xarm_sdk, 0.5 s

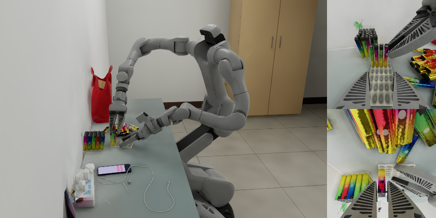R 412 -63 70, 39 59 -71, -84 54 -1, 28. L 383 -11 20, 72 -45 -52, -53 -85 0, 65. Base. Camera 909 1592 826, -41 -85 -34, -90 44 0
right.set_servo_cartesian([411.6, -62.9, 69.6, -179.5, 44.9, -122.5])
right.set_gripper_position(198)
left.set_servo_cartesian([383.1, -11.0, 19.7, -180.0, -58.6, -32.1])
left.set_gripper_position(460)
base.move(0.0, 0.0, 0.0)

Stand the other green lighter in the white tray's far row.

right.set_servo_cartesian([391.4, -82.9, 84.0, -193.1, 39.8, -139.6])
right.set_gripper_position(201)
left.set_servo_cartesian([382.2, -10.8, 17.2, -180.0, -58.3, -32.1])
left.set_gripper_position(432)
base.move(-0.1, 0.0, 0.0)
